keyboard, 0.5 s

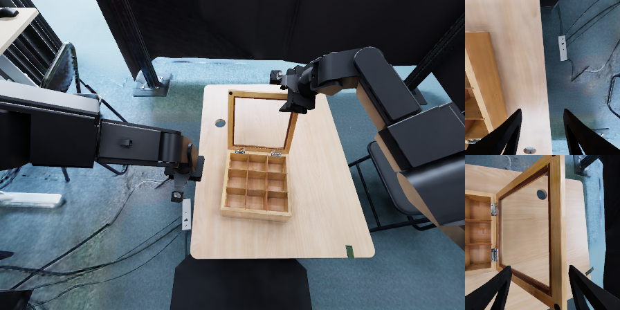R 144 439 441, -40 83 39, 9 -39 92, 65. L -138 596 264, -1 100 3, -100 -1 9, 45. Base. Camera 735, -1 87 50, 100 1 0

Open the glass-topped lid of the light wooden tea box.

R> d2 w7 k1 z2 L> a4 f1 s4
